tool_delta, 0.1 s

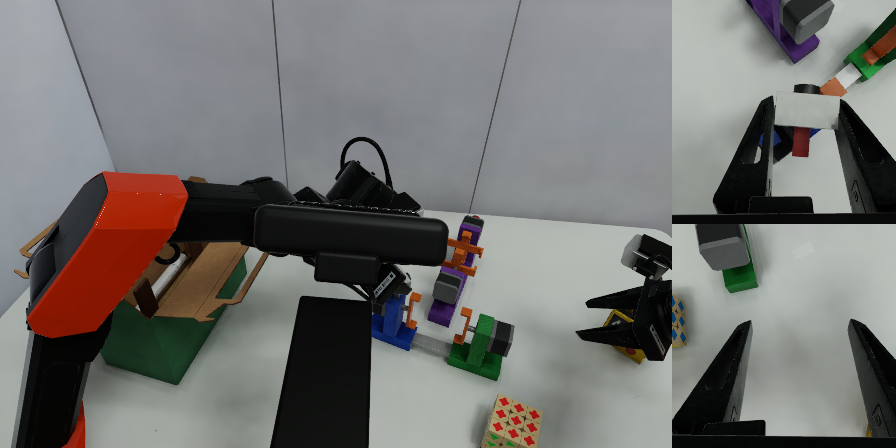R 347 471 381, -61 65 45, 60 0 80, 58. L 82 463 446, 61 72 31, 47 -1 -88, 34. Camera 593, 0 63 78, 100 0 0

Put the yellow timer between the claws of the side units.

R480526482491499505495 L500500500500500500466
